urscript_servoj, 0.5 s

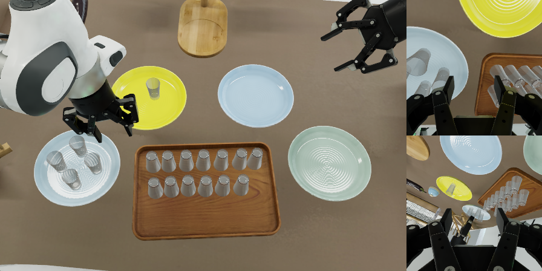R joints 15 -1 -15 -118 47 106 39, 524 -225 237, -6 71 -71, -84 -41 -34, 62. L joints -46 -13 17 -144 -10 133 -31, 392 194 97, -7 -18 -98, 21 -96 16, 62. Camera -16 3 850, 49 1 -87, 6 -100 2
servoj([0.2654, -0.0121, -0.2534, -2.0592, 0.8216, 1.8583, 0.6798]) # right
rq_move(75) # right
servoj([-0.7980, -0.2210, 0.2921, -2.5147, -0.1696, 2.3300, -0.5410]) # left
rq_move(75) # left

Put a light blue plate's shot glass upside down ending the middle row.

servoj([-0.7926, -0.2765, 0.3402, -2.5796, -0.1619, 2.3302, -0.3550]) # left
